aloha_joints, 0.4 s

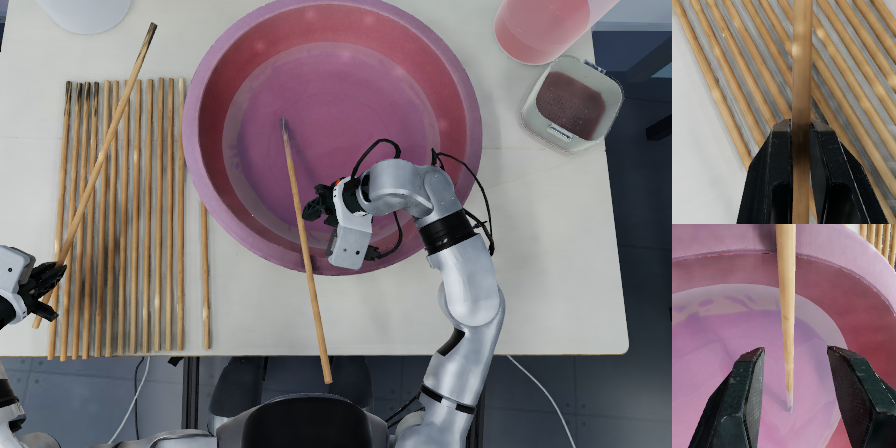R joints -104 -41 82 45 26 -61 78, 314 -17 172, -6 48 -87, 9 87 48, 35. L joints 6 83 14 28 -46 21 -61, 247 389 91, 61 -30 -73, -41 -91 3, 9. Camera 155 4 859, 21 -7 -97, -1 -100 7
[0.110, 1.443, 0.239, 0.481, -0.805, 0.363, -1.067, 0.11, -1.811, -0.719, 1.433, 0.784, 0.462, -1.064, 1.362, 0.43]

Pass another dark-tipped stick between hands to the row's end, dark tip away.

[-0.024, 1.469, 0.090, 0.593, -0.793, 0.649, -0.934, 0.01, -1.842, -0.699, 1.468, 0.790, 0.403, -1.075, 1.327, 0.44]
